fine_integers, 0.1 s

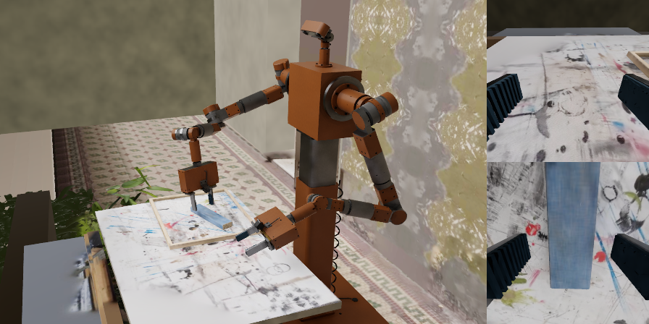R 496 -25 44, -7 16 -98, 93 37 -1, 75. L 472 392 82, 93 -1 -36, 0 -100 0, 88. Camera 948 1674 864, -32 -88 -34, -94 34 0
49584,-2513,4447,-16862,-24713,-1392,7460,47183,39181,8175,25871,-19,17708,8800

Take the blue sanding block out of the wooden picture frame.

49711,-2399,3551,-16968,-24616,-1517,7468,47283,38880,8303,25857,-14,17730,8800
